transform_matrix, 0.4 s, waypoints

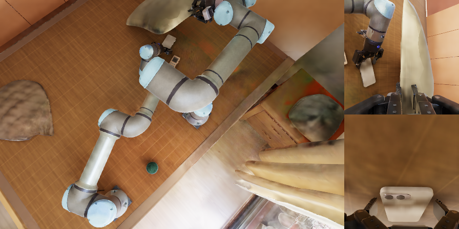R -498 590 1, -17 68 -71, -97 -25 0, 88. L -354 650 372, -75 -19 -63, -65 5 76, 17. Camera 77 40 1141, -17 18 -97, 73 68 0
right matrix: 0.179 -0.968 -0.174 -0.498 -0.689 -0.250 0.680 0.590 -0.702 -0.002 -0.712 0.001; gripper: 0.088
left matrix: 0.110 -0.651 -0.751 -0.354 -0.980 0.053 -0.190 0.650 0.163 0.757 -0.632 0.372; gripper: 0.017

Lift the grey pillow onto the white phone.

right matrix: 0.178 -0.968 -0.175 -0.498 -0.686 -0.250 0.683 0.591 -0.705 -0.002 -0.709 0.006
left matrix: 0.110 -0.652 -0.750 -0.354 -0.980 0.054 -0.190 0.650 0.164 0.756 -0.633 0.372; gripper: 0.000
